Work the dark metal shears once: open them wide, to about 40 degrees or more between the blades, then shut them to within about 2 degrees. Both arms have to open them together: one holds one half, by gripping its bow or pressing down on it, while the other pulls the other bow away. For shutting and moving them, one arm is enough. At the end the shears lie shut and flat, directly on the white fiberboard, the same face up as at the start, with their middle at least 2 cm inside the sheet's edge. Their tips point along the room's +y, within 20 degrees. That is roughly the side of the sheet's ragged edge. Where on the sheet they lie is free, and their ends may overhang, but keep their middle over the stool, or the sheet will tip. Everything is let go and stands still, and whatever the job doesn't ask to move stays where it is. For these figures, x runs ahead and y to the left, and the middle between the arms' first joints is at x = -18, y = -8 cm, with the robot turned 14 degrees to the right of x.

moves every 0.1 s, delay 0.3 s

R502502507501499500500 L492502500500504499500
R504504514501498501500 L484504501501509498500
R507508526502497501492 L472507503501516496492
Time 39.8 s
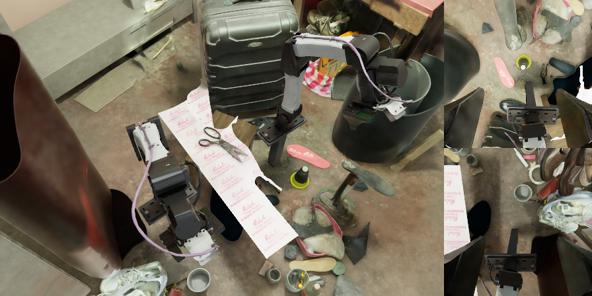C557 R479739329532587461418505443087 L613734424532586460419504442087

R509507536502496500492 L462503503500523493492
R508504542501496500490 L458502504498527491490
R506504542501497500495 L458502503498528491494
R505507542502498500491 L459506503498528492491
R504510541503498501494 L460508502499529493494
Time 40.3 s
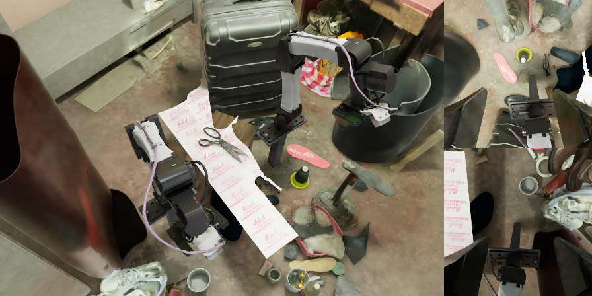C557 R482743336532589468421506439079 L604739425526588460411506454079

R503511541503499501491 L460510503499528493492
R502511540502499501495 L460510503499528493495
R501512540502499501492 L461511505498528493492
R501512539502500501494 L463511506498527492494
R500513538502500501491 L465512508499526492491
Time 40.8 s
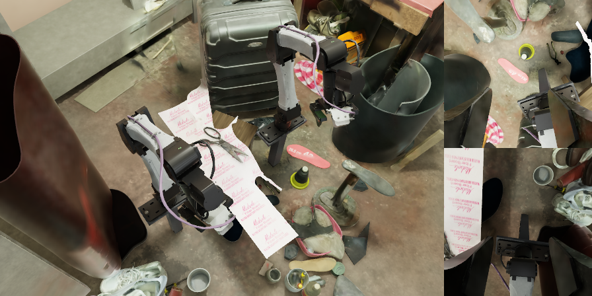C557 R486748353534591475427508432066 L586743427516587453401513489066

R500514537502500501494 L465513508499525492494
R499514537502501500492 L468514509499524492492
R499514536502501500495 L468515509499522492495
R498515536503501500492 L469515510499521492491
R498516535503501500494 L469515510498519493494
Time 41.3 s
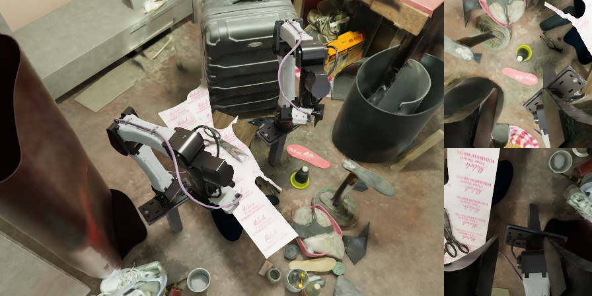C557 R488755371533593483434510425053 L565750431500587451408519534053

R497517535503501500491 L470516510498518494491
R497517535502502500494 L471517511498517494494
R497518535502502500491 L471517511497517495492
R497518534502502500495 L470518510497517495495
R498512521501504499500 L482511504496508497500
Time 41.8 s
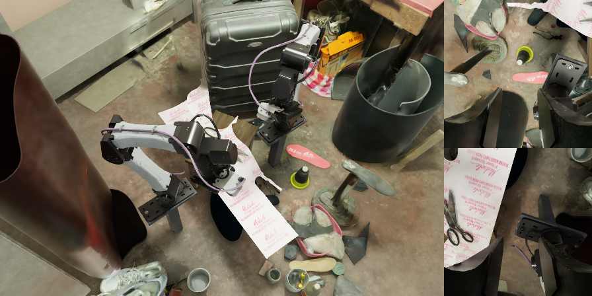C557 R489762386532594490440512421041 L550757436490589455427524564041

R498512521502504499494 L481511504497509498494
R498514524502503498494 L477513506497511498494
R496512519 L480512506498511498500
R496513522502502499495 L477515507498512497495
R497514524502502499495 L475516507498513497495
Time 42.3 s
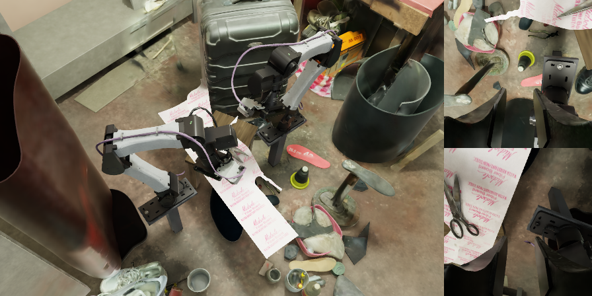C557 R489769399531595495444514419031 L539764442483590459448528581031

R497512520 L478514506498512497500
R496514522502502499500 L476516507499513497500
R497517524502502499500 L473517508498515498500
R497515519 L478514508498513499500
R497516522501501500500 L476515510499515499500
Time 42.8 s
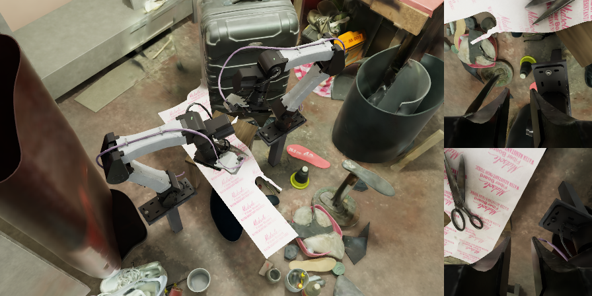C557 R487775411530595500447517417024 L528771447480592465470528591025

R498518525502502500500 L473518511499517498500
R497517520 L477515510499515498500
R496518523501501501500 L474518512500518498500
R497519526502501500500 L472519514500519498500
R496517522 L476516514501518498500
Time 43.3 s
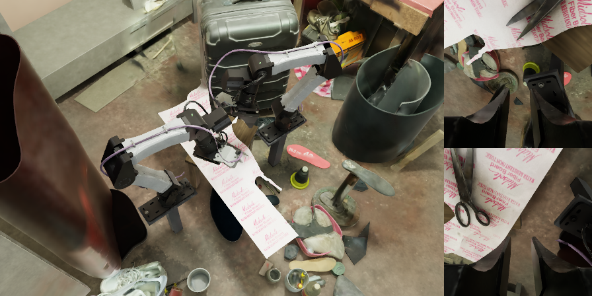C557 R485781421529596504451518415024 L519778452478593470489528595025

R495519523502500500500 L474519516502519498500
R496520526503500500500 L472521518502520498500
R495518522 L476519517502518498500
R495520524502500501500 L475521519502520497500
R494520527503500500500 L473521519502521498500
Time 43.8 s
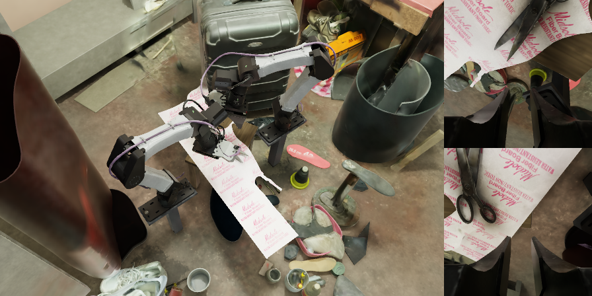C557 R483788431528596508454521413024 L510785457476594475510528595025

R494518524 L477519518502519498500
R493519525502500501500 L476521519503519498500
R494518524503500501500 L477520519503519498500
R493519524 L477520519503519497500
R494514515 L484514514502515498500
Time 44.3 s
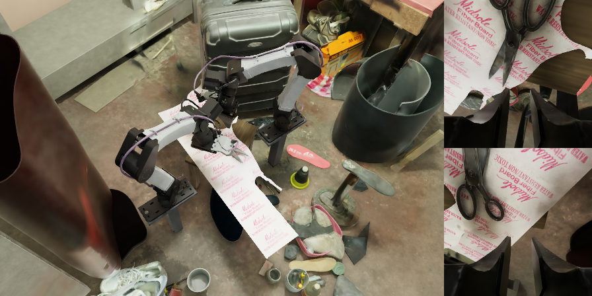C557 R481797442526596512459523412024 L500794465476595483535525590025

R495511513502501501500 L485509513502513500500
R496510511502500501500 L485506512502511501500
R494512510 L485508513502511500500
R493511509 L487508512502510499500
R493509507 L487505510502509500500
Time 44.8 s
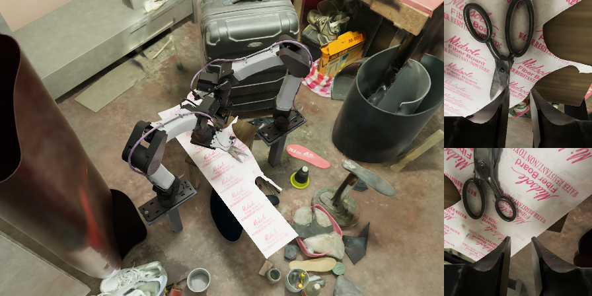C557 R480802449526595515460525412024 L495800469477597488549522584025

R493508506500500502500 L487502510502508501500
R494508505 L487501510502508501500
R493509504 L487501510502508500500
R493509503499500502500 L487501510502507500500
R493507501 L489499508502506501500
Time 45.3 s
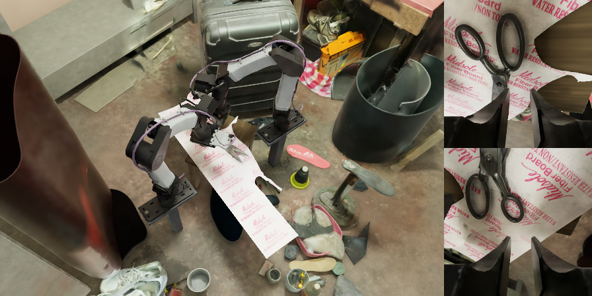C557 R479805453526595517462527412024 L492804472478597490557521580025

R495505499 L491497507502504501500
R495504497 L492496505501503501500
R495504496 L493496505501503501500
R495504496 L494496505501503501500
R495504496 L494497505501503501500
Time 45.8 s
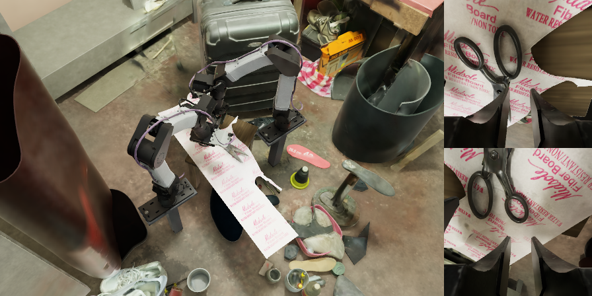C557 R478806456526595518462528412024 L491806474479597492560520577025

R495504496 L495497504
R495503496 L497498502
R496502497
R498501498
hold
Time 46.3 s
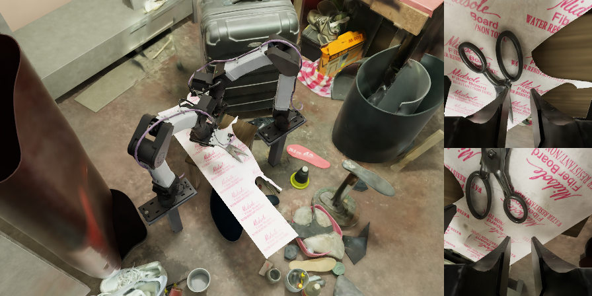C557 R478807455526595518462527412024 L489805475477597493562520576025

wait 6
R501510499 L499510499
R502518500 L498518498
R504523501 L498523498
R506519506503499499500 L498523497
R508511511506499497500 L501520497500499501500
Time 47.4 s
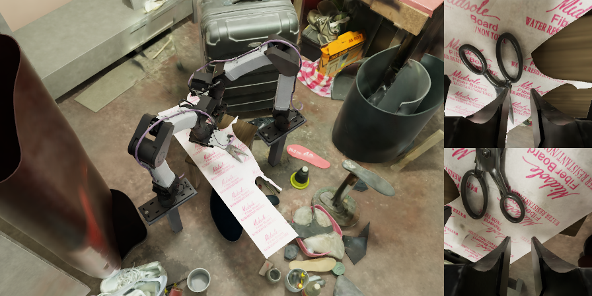C557 R476810453523596514461523411024 L488806475478597494562519576025

R510507512506499497500 L501518498
R510506512505499497500 L501516497
R510506511504499497500 L501516497
R509507509504499497500 L502516497
R509506509504499497500 L503516497
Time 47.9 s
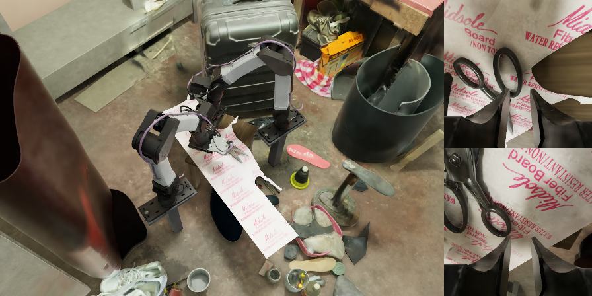C557 R476816453522597514461522411024 L487811475477597494563520575025

R509506508503499497500 L504515497
R509504508503499497500 L505512496
R509503508503499497500 L506509496
R509503508503499497500 L506508496
R509503508503499497500 L507507496
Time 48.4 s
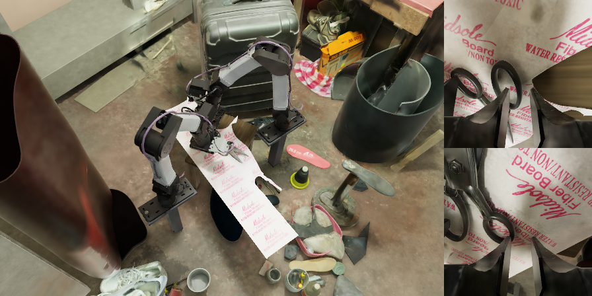C557 R476818454522596514461522411024 L485815475476597494563520575025

R509503508503499497500 L507507496
R509503508503499497500 L507506497
R509503508503499497500 L503503498
R509503508503499497500 L501502499
R509503508503499497500
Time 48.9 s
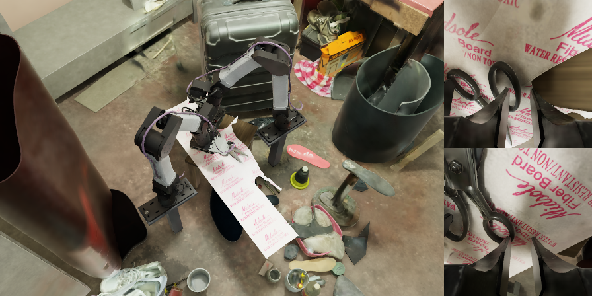C557 R476818454522597515460522411024 L486816475477597494562520576025

R509503508503499496500
R509503508503499496500
R509503507503499496500
R509503508503499496500
R505497505502499497500
R502491502501500498500
R504491504502499497500
R508490507503499496500
R509490507503499496500
R509490507503499496500
R509490507503499496500
R508490508503499496500
R508490507503499496500
R508490508503499496500
R508490507503499496500
R507491507503499496500
R506494504502499497500
R504497502
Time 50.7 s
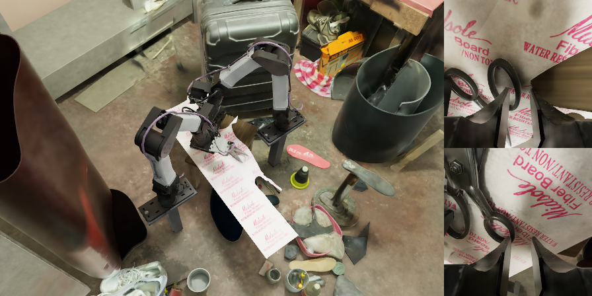C557 R477818455522596515461523411024 L487817475477597494562520576025

R503499501
hold
hold
hold
hold
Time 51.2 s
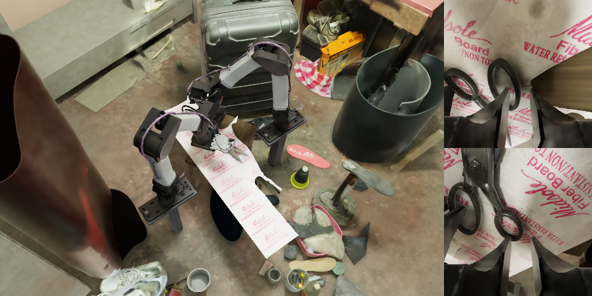C557 R478816456524595518463526411024 L487817475477597494562520576025

R502503501
R503505502
R504507502
R503510502
R502514501
R500514500
R499512499
R498511497
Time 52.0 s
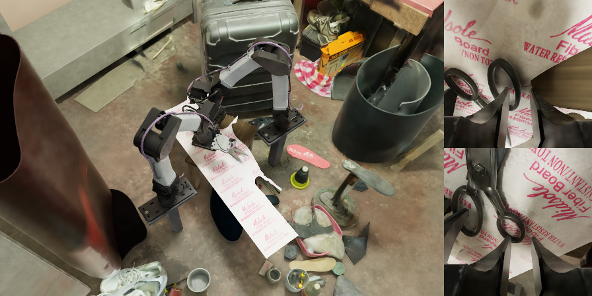C557 R479816456525595518463527411024 L487817475477597494562520576025

R498511496
R497511495
R497511495
R497510495
R497508495
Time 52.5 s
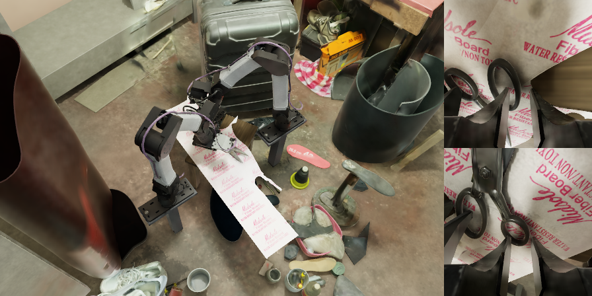C557 R480817457525595519463528411024 L487817475477597494562520576025

R497505496
R498503497
R499502499
R499501499
R499501499
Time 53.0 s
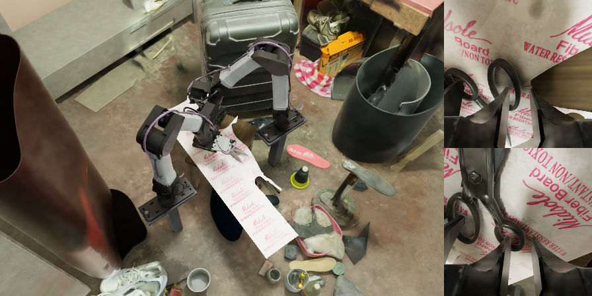C557 R479819457525595518463526411024 L487817475477597494562520576025

R499501499
R499501499
R499501499
R499501499
R499501499
R499501499
R499501499
R499501499500500500477 L500501499500500499476
R499501499500500500477 L500501499500500499476
R500500502501501500488 L499500498499500500488
R501500502501501499491 L499500499499500500493
R501500501500501499491 L499500499499500500493
R501500501500501499491 L499500499499500500493
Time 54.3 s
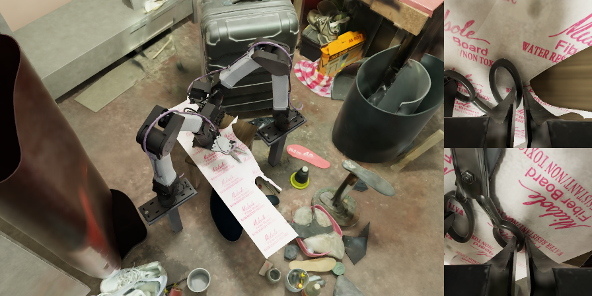C557 R479819456524596517463525410010 L487817475477597494562519576009

R501497498499497499491 L499497499
R502494495499493499491 L499494499
R503492490498485499491 L499493499498500501493
R504491486497479499491 L499492499
R506490483497475498492 L499492499
R508490482497473498492 L499492499498500502493
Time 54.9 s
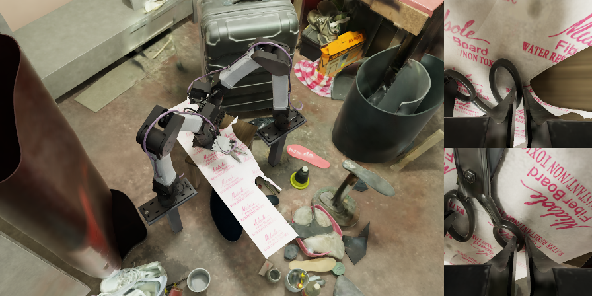C557 R479819456523596518467525409010 L487817475477597494562519576009

R509490483498473497492 L499492499497500502493
R509490484498475497492 L499492499497500503493
R509489487498478497492 L499492499497500503493
R508489488499480497492 L499493498497500503493
R508489489498480497492 L497493498496500503493
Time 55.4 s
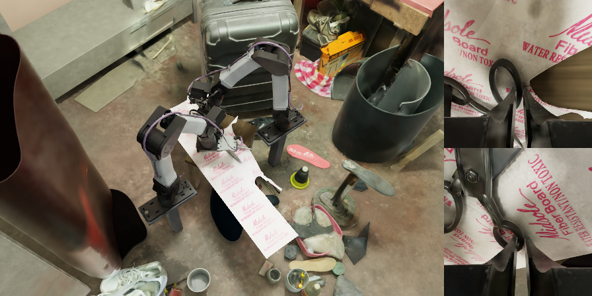C557 R480820451517596521491523403009 L487817475477597494562519576009

R508489490498480498492 L497494498496499503493
R508489491498483498492 L496494498497499503493
R506489494499487498492 L496495497498499503493
R505489498499492499492 L496496498
R504489500500495499492 L496497499
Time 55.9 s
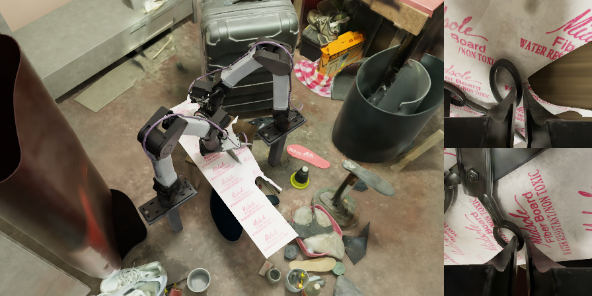C557 R482820447514596523512521403009 L488816475477597493562521576009

R504489501500496499492 L497498499
R504489501501497499492 L497499499
R504489502501497499492 L497499499
R503490503 L497499500
R503491504 L498500500
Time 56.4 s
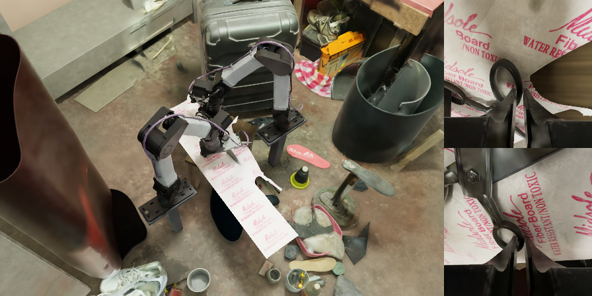C557 R482819445512597522519520404009 L488815475476597492561522576009

R503493505 L498501501
R504494505503500498492 L498501502
R504495506503500498492 L499502502
R504496506503500498492 L500502503
R504497506 L500502503
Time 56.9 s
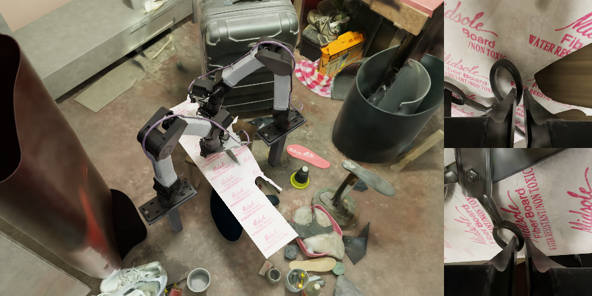C557 R482818444511597521521518404009 L487815474474596490560525576009

R504497506 L500502503
R504497506 L500502503
R504497506 L500502503
R504497506 L500502503
R504497505 L501502503
R504497505 L500502503
R504498505 L500502502
R504498505 L500502502
R504499504 L500502501
R503499504 L500502501
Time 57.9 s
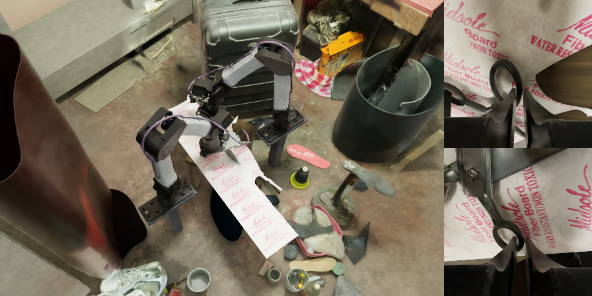C557 R482817444511597521521518404009 L487814474474596489560525576009

R503499504
R503499504
R503499503
R502499503
R502499503
R502499502
R502499502
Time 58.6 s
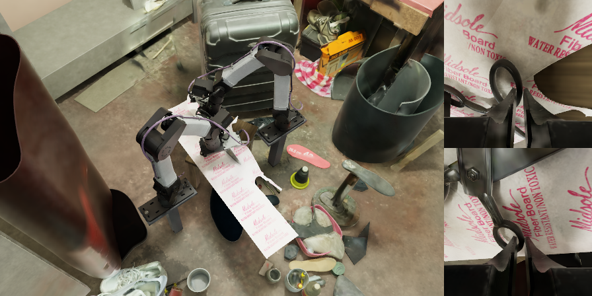C557 R482817444512597522521519404009 L487815474474596491561524576009

R501500502
R501500502
R501500502
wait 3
R502497500500498500492 L497496498500495500493
R502495499501495500492 L494494497500491499493
R504494497502491500492 L489492495501484499493
R505494495502488500492 L486491491501478499493
R506495493502486500492 L485492487501474499493
R506497493502485500492 L486493485501472499493
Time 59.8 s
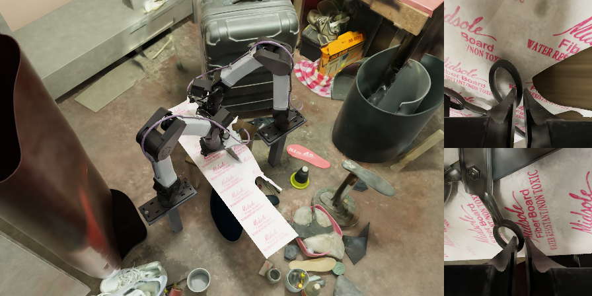C557 R483817445512597523524520405009 L486815475476597491559522578009

R506498493503485500492 L486494484500472500493
R506499494503485501492 L487495484500472500493
R507500495504485501492 L489496483500471500493
R507501495504484502492 L489496482500471500493
R506502496503484503492 L490497481500471501493
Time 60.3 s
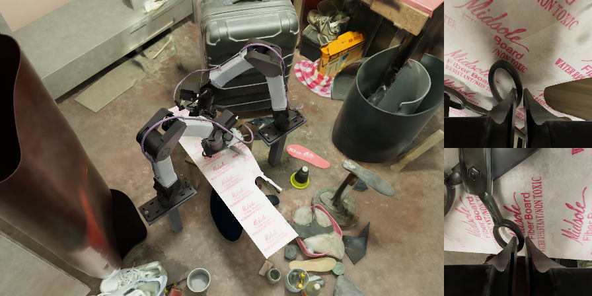C557 R485816443508596528543522412009 L480813470483598488530517594009

R505503497503483504492 L490497481500470501493
R503504498503484505492 L491497481500470501493
R501505498503484507492 L491497480500470502493
R500505498502486508492 L492497479500470502493
R499505499502487509492 L493497479500470502493
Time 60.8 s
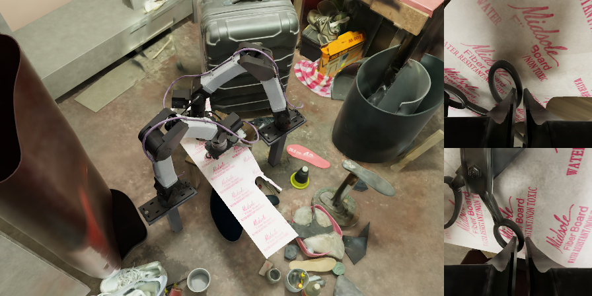C557 R489815442505595532558524422010 L478813465489598486501515599009

R497505499502487509492 L493497479500471502493
R495505499502488510492 L494497479499471503493
R494504499501489511492 L495496479499471503493
R493504499501490512492 L496496478499470503493
R490503498500493513492 L497497478499470503493
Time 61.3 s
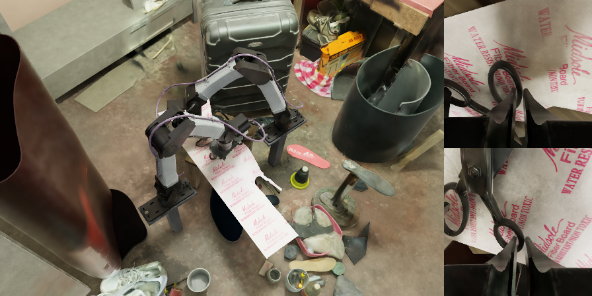C557 R492815441498594534570525434010 L477813459496599485467513593009

R488503498499495513492 L498497477498470503493
R487503498498496514492 L499497477498469503493
R486502498498497514492 L500497478497469502493
R484504499498498515492 L501499480497473502493
R482505499499499515492 L502500481496476501493
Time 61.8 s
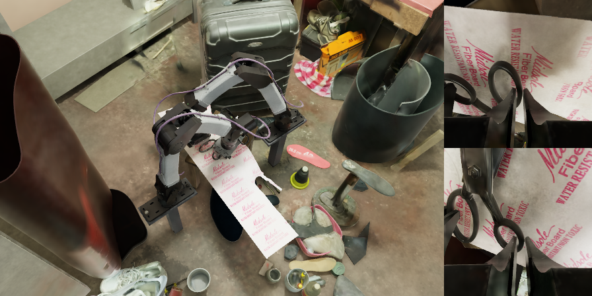C557 R495815441491594531577527442010 L479813452501599485436512576009

R480508500500500515492 L502503483495482500493
R478509500501500515492 L502505485494486499493
R477510501502501515492 L502505486494490499493
R477512501502501515492 L502507487494492499493
R477513500501501514492 L501508487494493499493
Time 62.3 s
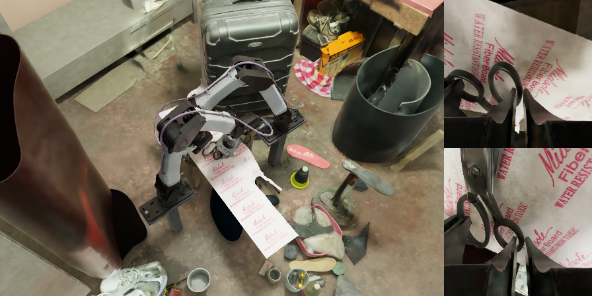C557 R495815441487595529578528444010 L481813449505599486421512561009

R477515499501501514492 L501510487494494500493
R477514499501501514492 L501509487494494500493
R477512499501501514492 L501507486494494501493
R477511499501501513492 L501506486494495500493
R478510499502501513492 L502505487494495500493
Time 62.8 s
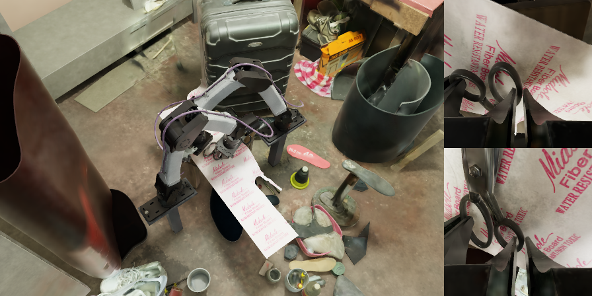C557 R495817442486595529578529444010 L482815449507599487420513558009

R478510499502501513492 L502505487494495500493
R478510499502501513492 L502505487494495500493
R479508499502501512492 L502504487494495500493
R480507499501500510492 L502503488494496500493
R481507499500500509492 L502502489494498500493
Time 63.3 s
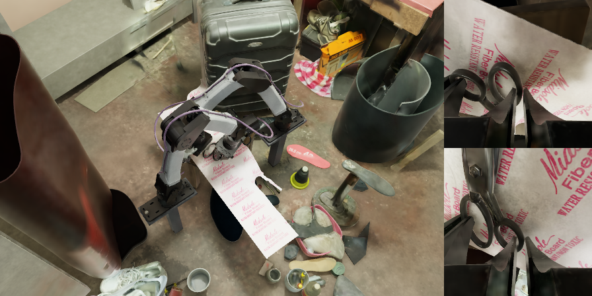C557 R495818442484594530577531444010 L481816448507599487419513557009

R482506498500500508492 L501501491494499500493
R483505498500500508492 L501500492495500500493
R484504498500501508492 L501499492495500499493
R484504498499501507492 L501499492495501499493
R484504498499501507492 L501499492495501499493
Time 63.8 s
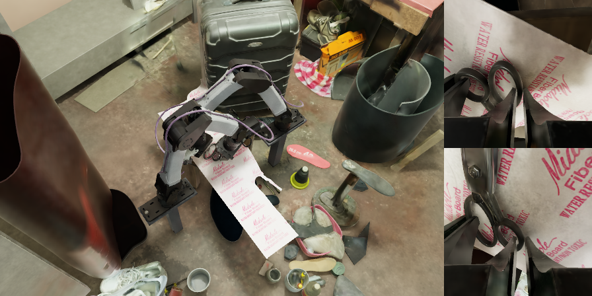C557 R494818442482593531576534444010 L482817448507599486417513554009

R484504498499501507492 L501499492496500499493
R484503498499501507492 L501499492495500499493
R484503498499501507492 L501499492495501499493
R484503498499501507492 L501499492495501499493
R484504498499501507491 L501499492496500499493
R484504498499501507492 L501499492495500499493
R484503498499501507492 L501499492495500499493
R489501501501500505492 L503499494497500498493
R494499504502500504492 L506500496498500496493
R494499504502500504514 L506500496498500496514
R494499504502500504512 L506500496498500496514
R494500503502500503510 L506500496498500496512
R492500492496500503500 L503500501
R491501487493499503500 L503500501
R491501487493499503500 L503500501
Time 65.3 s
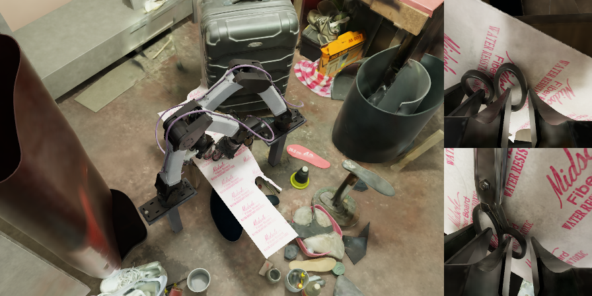C557 R495818446481590540575539447021 L483817446508598483417515553021

R491501487493499503500 L503500501
R495499486493500502500 L500498503
R498497486494499502500 L498496504
R502492487495499502500 L497491505
R505487488497499501500 L496486507
R506480486 L497476512502500498500
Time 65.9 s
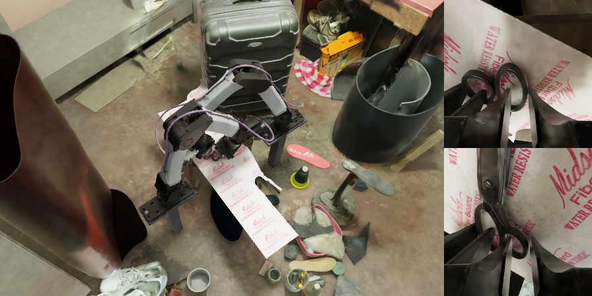C557 R494818445480591537575539446021 L483817446508598483417516553021

R508473483 L502467521507500497500
R512464482499499499519 L505458529509501495519
R516456481500498497519 L507449534511501494519
R512463485501498496512 L511456535511501493512
R506475488501497497500 L517467534512501493500
